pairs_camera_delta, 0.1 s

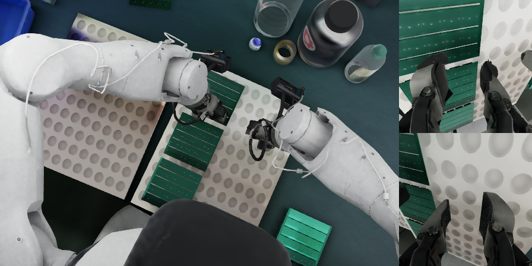R 135 2 1201, -33 -1 94, 85 43 30, 35. L 38 -44 1205, 34 29 90, 84 33 -42, 36. Camera 1255, 0 -15 -99

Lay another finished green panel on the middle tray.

R: position x=+19 y=+30 z=-4 rotation rx=+0.0 ry=+0.0 rz=+0.1 grip=-1 | L: position x=+20 y=+34 z=-4 rotation rx=-0.4 ry=+0.2 rz=+0.5 grip=-1
